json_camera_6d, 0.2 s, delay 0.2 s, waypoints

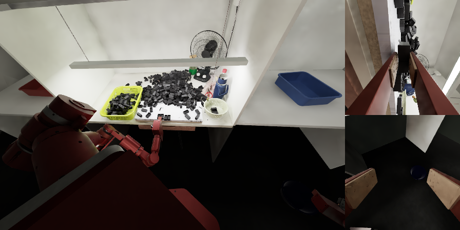R 696 380 527, 53 -2 85, 76 45 -46, 74. L -88 31 839, 5 -74 67, -8 -67 -74, 15. Base. Head 42 50. Camera 663, -6 -66 -75
{"right": {"position": [0.696, 0.380, 0.527], "rotation": [0.375, -0.891, -0.258, 0.761, 0.454, -0.463], "gripper": 0.074}, "left": {"position": [-0.088, 0.031, 0.839], "rotation": [-0.996, 0.012, 0.092, -0.076, -0.671, -0.737], "gripper": 0.015}, "base": [0.000, 0.000, 0.000], "head": [0.733, 0.873]}

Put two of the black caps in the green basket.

{"right": {"position": [0.696, 0.380, 0.527], "rotation": [0.375, -0.890, -0.258, 0.761, 0.455, -0.463], "gripper": 0.074}, "left": {"position": [-0.118, -0.010, 0.825], "rotation": [-0.940, 0.338, 0.038, -0.291, -0.740, -0.607], "gripper": 0.000}, "base": [0.000, 0.000, 0.000], "head": [0.732, 0.872]}
